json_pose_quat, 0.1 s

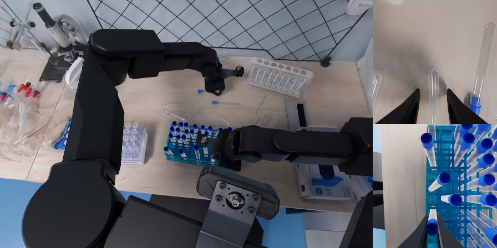R 353 41 104, -5 45 -89, 99 17 3, 11. L 640 102 16, 10 -26 -96, -95 -32 -1, 34. Base. Camera 160 35 722, 39 17 -91, 34 -94 -4
{"right": {"position": [0.353, 0.041, 0.104], "rotation": [0.170, -0.625, -0.745, -0.160], "gripper": 0.011}, "left": {"position": [0.640, 0.102, 0.016], "rotation": [0.077, 0.805, -0.578, 0.114], "gripper": 0.034}, "base": [0.000, 0.000, 0.000]}

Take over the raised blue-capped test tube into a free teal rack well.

{"right": {"rotation": [0.169, -0.625, -0.745, -0.160], "gripper": 0.000}, "left": {"position": [0.641, 0.102, 0.016], "gripper": 0.032}}
